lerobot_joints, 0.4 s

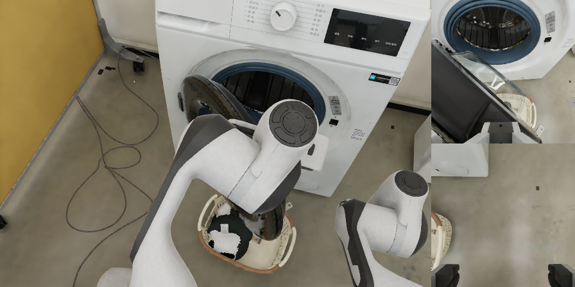R joints -1 -39 -1 -159 -1 120 44, 325 -262 310, 0 0 -100, -1 -100 0, 78. L joints 0 -43 -24 -113 -4 91 28, 300 46 646, 36 8 -93, -5 -99 -11, 0. Camera -132 51 1393, 49 12 -87, 25 -97 0
{"right_j1.pos": -1.0, "right_j2.pos": -39.3, "right_j3.pos": -0.8, "right_j4.pos": -159.1, "right_j5.pos": -1.0, "right_j6.pos": 119.9, "right_j7.pos": 44.4, "right_grip.pos": 100, "left_j1.pos": -0.2, "left_j2.pos": -43.0, "left_j3.pos": -23.7, "left_j4.pos": -112.6, "left_j5.pos": -3.9, "left_j6.pos": 90.8, "left_j7.pos": 27.8, "left_grip.pos": 0}

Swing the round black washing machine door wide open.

{"right_j1.pos": -1.0, "right_j2.pos": -39.3, "right_j3.pos": -0.8, "right_j4.pos": -159.1, "right_j5.pos": -1.0, "right_j6.pos": 119.9, "right_j7.pos": 44.4, "right_grip.pos": 100, "left_j1.pos": -1.6, "left_j2.pos": -58.5, "left_j3.pos": -10.1, "left_j4.pos": -122.2, "left_j5.pos": -6.3, "left_j6.pos": 80.7, "left_j7.pos": 28.6, "left_grip.pos": 0}
